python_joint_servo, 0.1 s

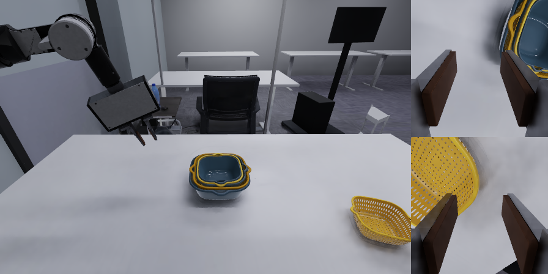R joints 37 12 -24 -110 109 82 93, 425 -547 103, 19 27 -94, -84 -45 -30, 30. L joints -35 75 6 -83 -117 79 -88, 616 171 256, 22 -25 -94, 28 -91 31, 30. Torso joints 406. Base. Camera 129 -1 537, 87 1 -49, 1 -100 -1
right.servo_j([0.654, 0.213, -0.411, -1.925, 1.901, 1.427, 1.619])
right.gripper.move(0.030)
left.servo_j([-0.619, 1.313, 0.106, -1.452, -2.036, 1.381, -1.528])
left.gripper.move(0.030)
torso.move(0.406)
base.move(0.000, 0.000, 0.000)

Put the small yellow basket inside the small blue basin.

right.servo_j([0.647, 0.215, -0.416, -1.923, 1.897, 1.414, 1.619])
